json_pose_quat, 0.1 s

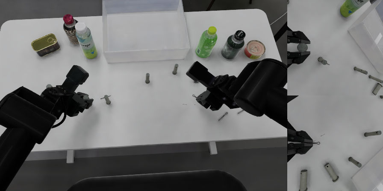R 446 -197 64, 24 22 -95, 81 -59 7, 3. L 440 215 67, 41 -31 -86, -65 -76 -3, 20. Camera 143 11 846, 38 0 -93, 1 -100 0
{"right": {"position": [0.446, -0.197, 0.064], "rotation": [0.043, -0.877, -0.453, -0.158], "gripper": 0.003}, "left": {"position": [0.440, 0.215, 0.067], "rotation": [0.079, 0.903, -0.338, 0.254], "gripper": 0.020}}

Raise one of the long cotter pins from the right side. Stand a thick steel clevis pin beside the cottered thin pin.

{"right": {"position": [0.438, -0.158, 0.073], "rotation": [0.049, -0.827, -0.523, -0.199], "gripper": 0.000}, "left": {"position": [0.416, 0.190, 0.063], "rotation": [0.073, 0.923, -0.260, 0.274], "gripper": 0.000}}
